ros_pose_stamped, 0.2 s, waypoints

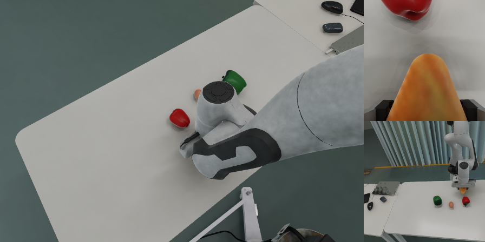R 484 2 46, -3 0 -100, -10 -99 0, 66. Camera 320 251 755, 35 -30 -89, -65 -76 0
pose: {position: {x: 0.4838, y: 0.0017, z: 0.0457}, orientation: {x: -0.999, y: 0.052, z: 0.015, w: 0.002}}
gripper: {position: 0.0663}

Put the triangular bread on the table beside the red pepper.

pose: {position: {x: 0.4948, y: -0.0013, z: 0.0314}, orientation: {x: -0.999, y: 0.053, z: 0.001, w: 0.000}}
gripper: {position: 0.0668}
